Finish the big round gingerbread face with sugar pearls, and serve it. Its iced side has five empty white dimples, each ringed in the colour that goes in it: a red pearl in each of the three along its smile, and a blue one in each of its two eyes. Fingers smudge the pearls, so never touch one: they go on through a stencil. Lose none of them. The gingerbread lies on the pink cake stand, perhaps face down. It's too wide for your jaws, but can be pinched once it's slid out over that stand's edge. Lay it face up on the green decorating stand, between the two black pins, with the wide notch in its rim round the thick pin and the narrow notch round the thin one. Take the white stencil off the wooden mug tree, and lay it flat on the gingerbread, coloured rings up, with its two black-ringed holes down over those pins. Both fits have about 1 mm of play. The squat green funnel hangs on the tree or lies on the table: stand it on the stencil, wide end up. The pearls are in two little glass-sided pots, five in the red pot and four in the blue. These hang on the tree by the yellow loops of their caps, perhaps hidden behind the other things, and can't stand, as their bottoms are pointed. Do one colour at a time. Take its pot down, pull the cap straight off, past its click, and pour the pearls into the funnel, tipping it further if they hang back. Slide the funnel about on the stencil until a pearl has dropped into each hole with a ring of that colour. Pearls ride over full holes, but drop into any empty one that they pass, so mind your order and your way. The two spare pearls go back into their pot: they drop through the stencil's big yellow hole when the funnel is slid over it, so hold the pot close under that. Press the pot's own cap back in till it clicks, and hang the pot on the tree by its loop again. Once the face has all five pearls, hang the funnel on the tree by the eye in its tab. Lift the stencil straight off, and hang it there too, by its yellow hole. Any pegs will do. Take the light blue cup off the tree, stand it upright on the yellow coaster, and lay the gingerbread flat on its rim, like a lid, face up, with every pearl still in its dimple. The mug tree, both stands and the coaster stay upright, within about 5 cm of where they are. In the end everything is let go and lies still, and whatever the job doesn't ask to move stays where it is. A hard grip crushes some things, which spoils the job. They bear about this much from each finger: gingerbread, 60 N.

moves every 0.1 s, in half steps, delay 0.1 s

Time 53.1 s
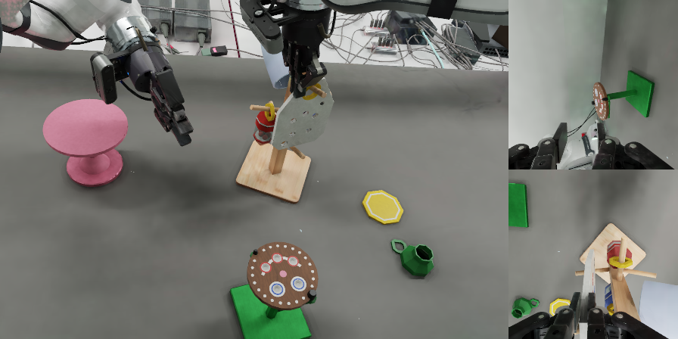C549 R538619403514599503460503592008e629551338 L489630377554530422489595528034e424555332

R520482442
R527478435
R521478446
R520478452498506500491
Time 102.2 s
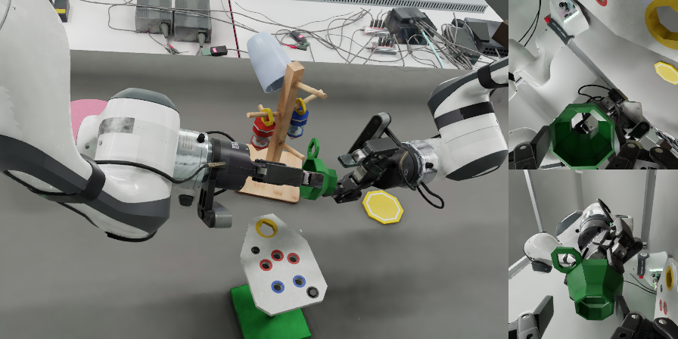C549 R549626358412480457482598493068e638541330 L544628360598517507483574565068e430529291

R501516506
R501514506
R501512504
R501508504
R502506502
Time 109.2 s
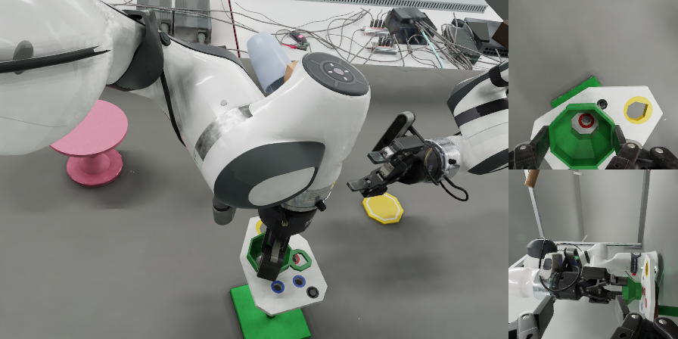C549 R565631367412482457483598494068e639543337 L527646332499600500520500598068e433527278

L502504498
L502504498
L502504498
L502504498
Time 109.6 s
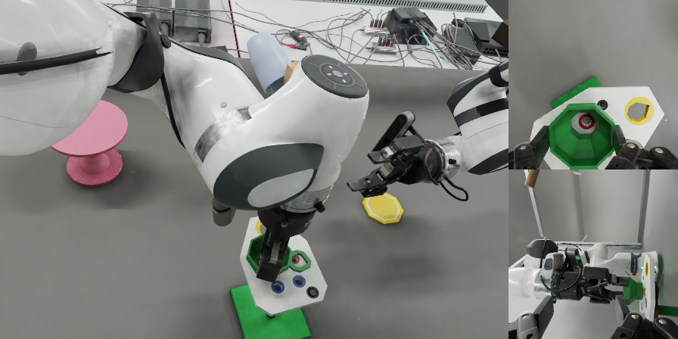C549 R565631367412482457483598494068e639543337 L527647332499600500520500598068e433527279

L500502498500498500517
L501502496500498500517
L501500496500498500517
L500500498500498500513
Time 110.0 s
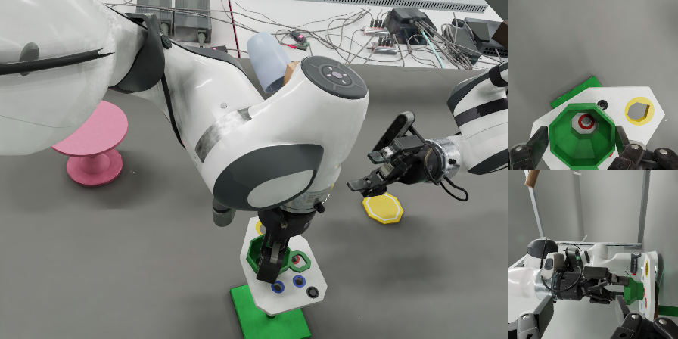C549 R565631367412482457483598494068e639543337 L527647332499600500520500598078e433527279

hold
hold
hold
hold
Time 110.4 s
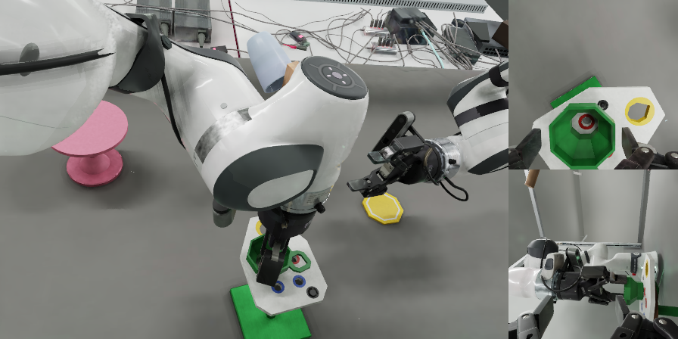C549 R565631367412482457483598494068e639543337 L527647332499600500520500598085e433527279

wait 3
L500484500
L500468500
L500438500
L498410500
L491404535501490490500
L485408571503480480500
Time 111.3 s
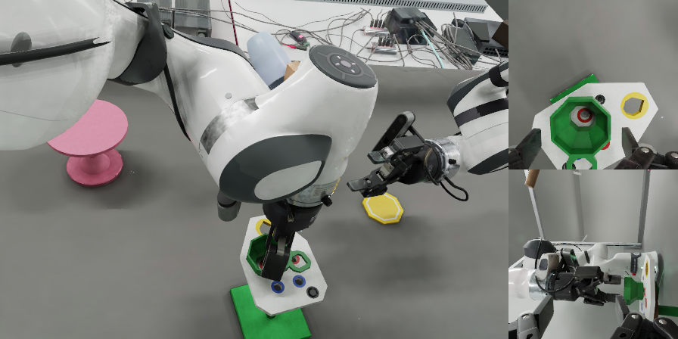C549 R565631367412482457483598494068e639543337 L528644333499600501519500598085e433527278

L474434610504470468500
L469458633505464460500
L464472640508460455490
L460478640512458453490
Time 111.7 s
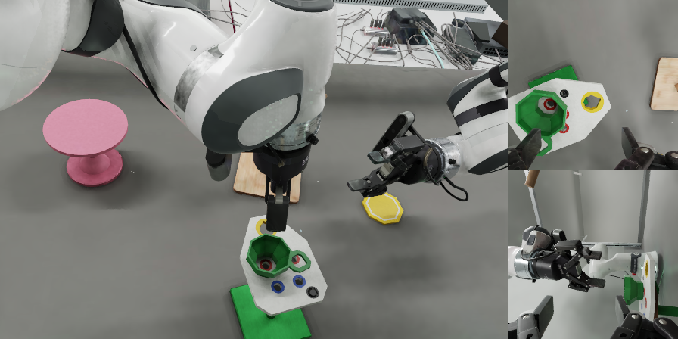C549 R565631367412482457483598494068e639543337 L527633351515599505501495600084e430526276

L458474636516458452478
L460468634518458452487
L466474635516458454488
L472484638514460455500
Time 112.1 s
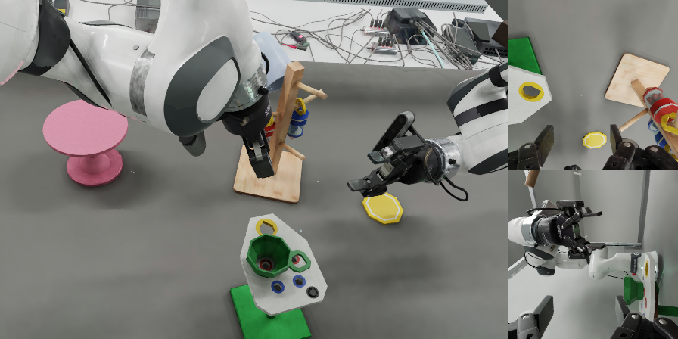C549 R565631367412482457483598494068e639543337 L522631374537591519474490596062e428526278

L484500639510462457500
L494516642507466459500
L509526628504472466500
L521528616504480472500
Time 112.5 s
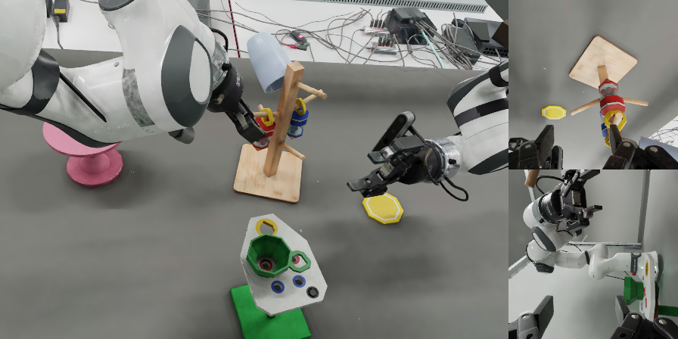C549 R565631367412482457483598494068e639543337 L518630393551579534452493587062e429527285

L535530589503488480500
L544530566502496488500
L537520541501500492500
L529506526503502494500
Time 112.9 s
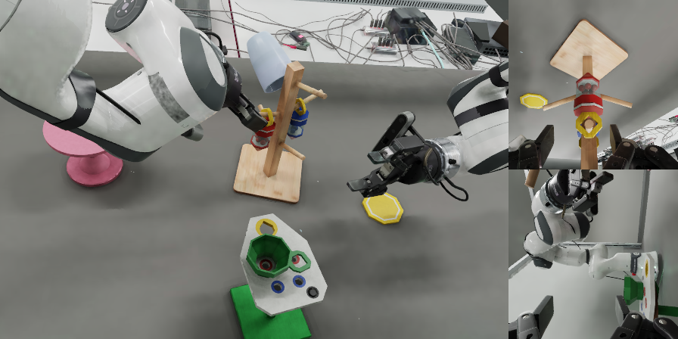C549 R565631367412482457483598494068e639543337 L520636404554575538445497583062e432531297

L518496516503502494500
L513490512
L509490509
L509490509
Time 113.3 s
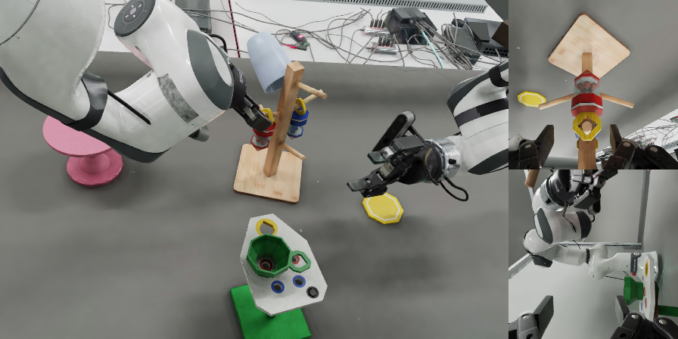C549 R565631367412482457483598494068e639543337 L522637406555574539444498583062e433533300

L507494507
L505498505
L504502503
L502502500
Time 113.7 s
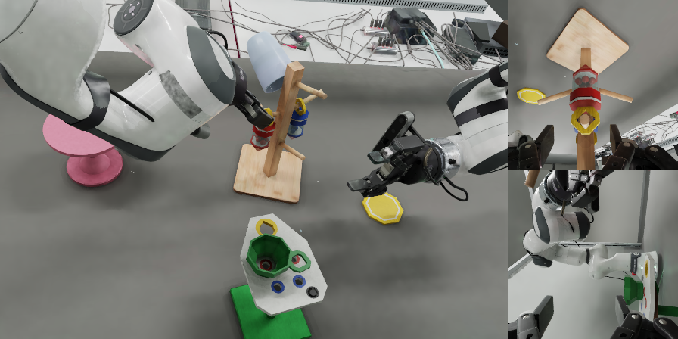C549 R565631367412482457483598494068e639543337 L523636407556573539445497583062e433533301

hold
hold
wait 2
L506508503498502500500
L511516509496502501500
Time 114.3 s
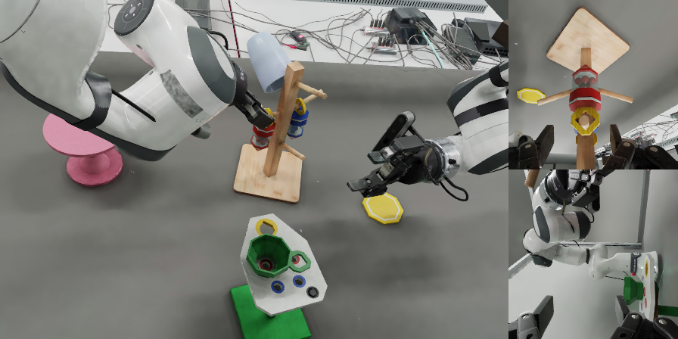C549 R565631367412482457483598494068e639543337 L523636407556573539445498584062e434533301

L516524514
L518530518
L518530518
L518528518
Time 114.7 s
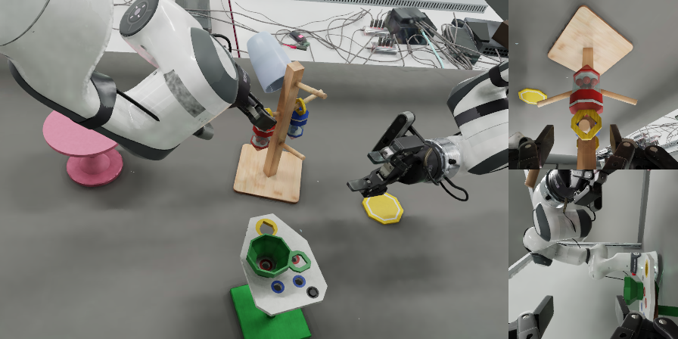C549 R565631367412482457483598494068e639543337 L524638408557573537446499584062e434534303

L516522516
L514518514
L511512509
L507506507
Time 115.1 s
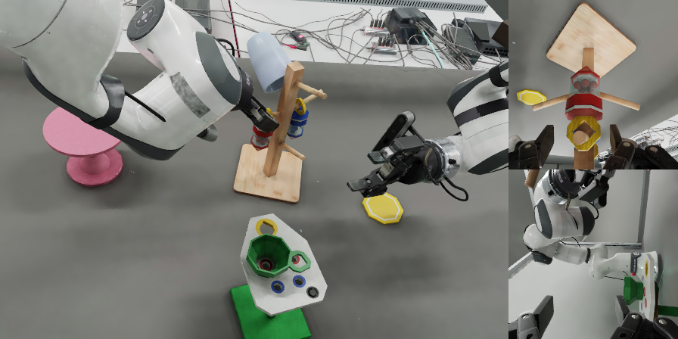C549 R565631367412482457483598494068e639543337 L526642410558573536446501584062e435537307

L503504504
L501502504
hold
hold
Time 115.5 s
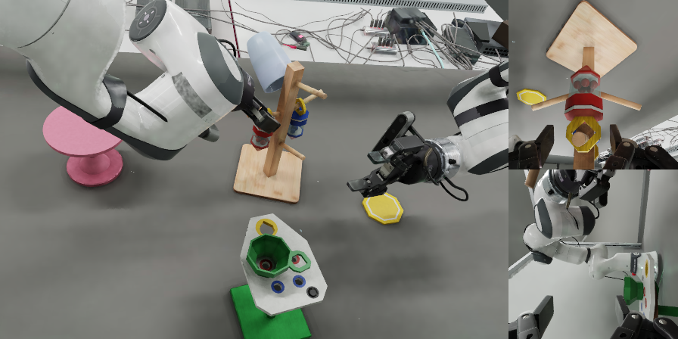C549 R565631367412482457483598494068e639543337 L527642410558573536447501585062e436537308

hold
hold
L498502500498496500460
L498502500498498500460
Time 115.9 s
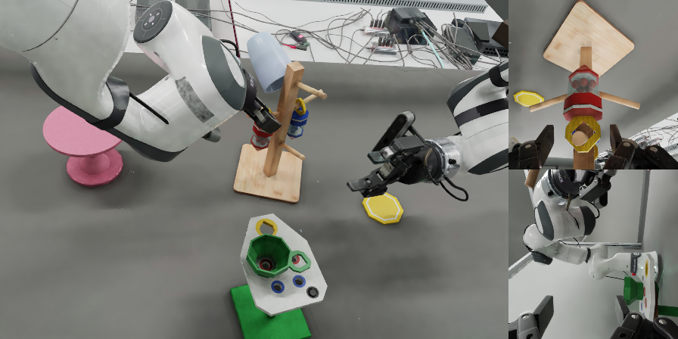C549 R565631367412482457483598494068e639543337 L528643411556574537446499584061e436538308

L498500500498498500460
L498500498498500500460
L498500498500500500462
L498500498500500500462
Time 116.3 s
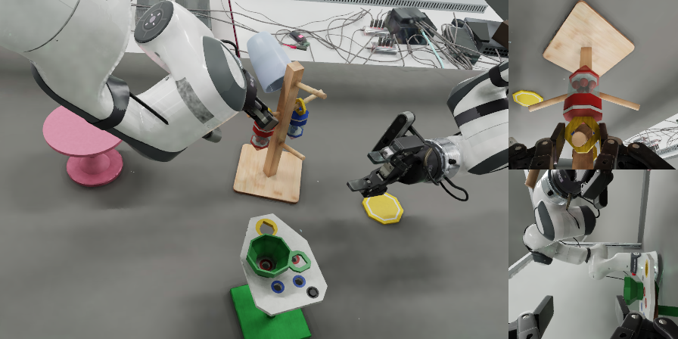C549 R565631367412482457483598494068e639543337 L528643411556574537445499584038e437538308

L498500498500500500462
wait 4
L494492497
L490486497
L483482492
L474480486
L466476481
L457472476
L451472471
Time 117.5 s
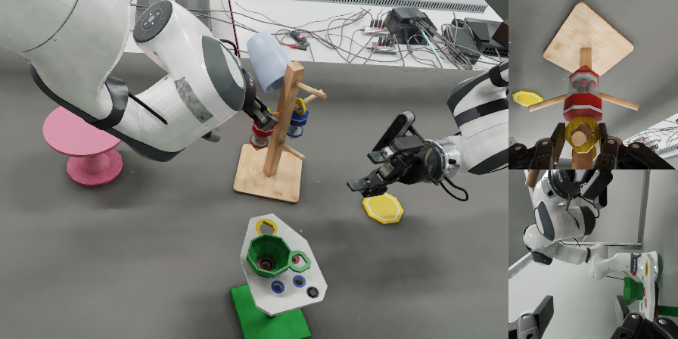C549 R565631367412482457483598494068e639543337 L527642411556574538445499583038e436537307

L450472467
L450474465
L452474466
L452474466
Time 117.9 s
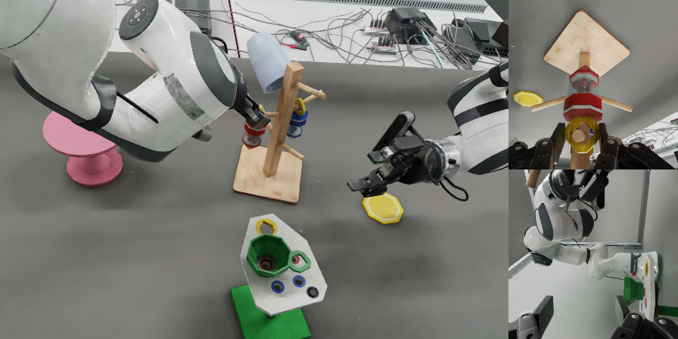C549 R565631367412482457483598494068e639543337 L522640409555574538444499583038e434535304

L454476466
L454476464
L454476466
L458476466
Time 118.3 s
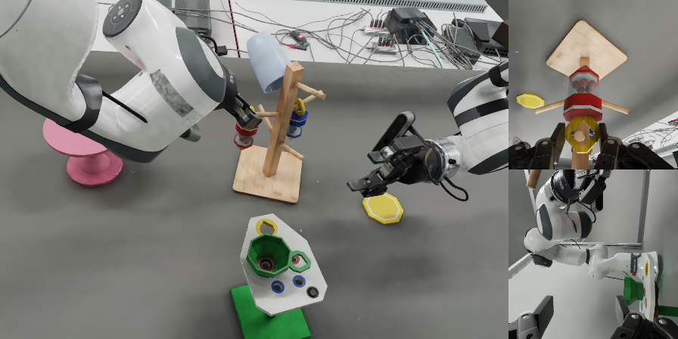C549 R565631367412482457483598494068e639543337 L518639406555574538444500583038e432532300

L462478469
L465478471
L471476472
L475474473500506498490
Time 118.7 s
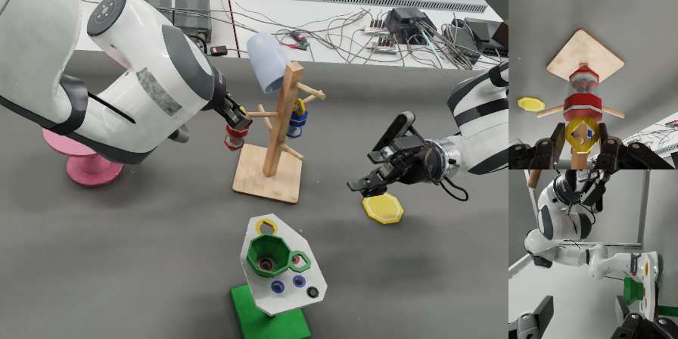C549 R565631367412482457483598494068e639543337 L513638404554575538444499583038e431531296

L477472473500506498490
L483474476502506498490
L487476478
L490478481
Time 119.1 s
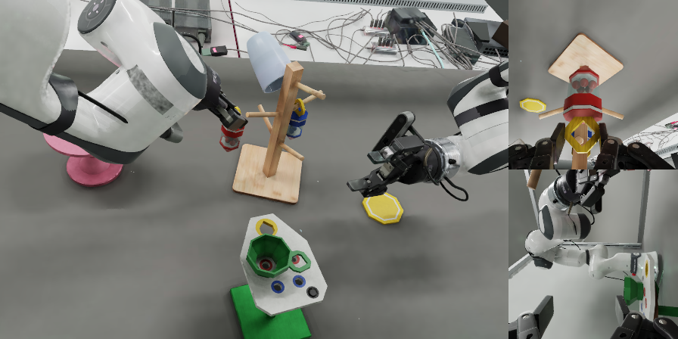C549 R565631367412482457483598494068e639543337 L511637403554575537444499583038e430530294

L492480483
L494480483
L494480483
L494480485
